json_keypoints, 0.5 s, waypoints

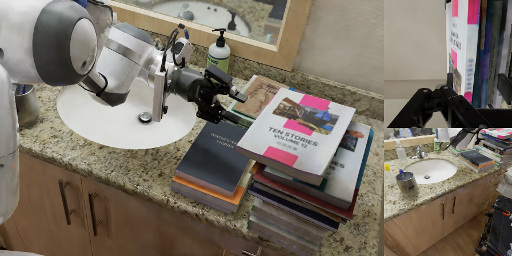R 431 415 219, 79 -61 -6, -5 4 -100, 60. Camera 210 -266 813, 13 72 -68, 99 -10 8
{"arm": {"points": [335.9, 487.6, 226.2, 432.7, 413.1, 258.9, 428.9, 416.0, 179.1]}}

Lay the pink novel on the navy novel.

{"arm": {"points": [383.8, 450.6, 224.1, 480.6, 380.0, 264.4, 480.7, 379.8, 184.5]}}
